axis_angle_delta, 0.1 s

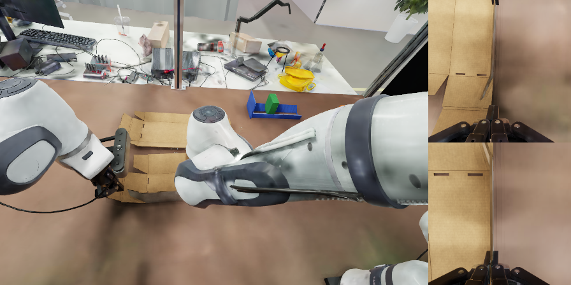R 326 -55 65, -2 1 -100, -100 -5 2, 4. L 304 172 149, 2 -24 -97, -100 -8 0, 2. Camera 3 2 717, 63 -16 -76, -9 -99 13

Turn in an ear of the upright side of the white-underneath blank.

right position: 0.0 -0.1 -1.1; rotation: -0.56 -0.83 0.06 1.2; gripper: 0.0
left position: -0.6 -0.7 -0.6; rotation: -0.44 -0.30 -0.85 1.8; gripper: 0.2
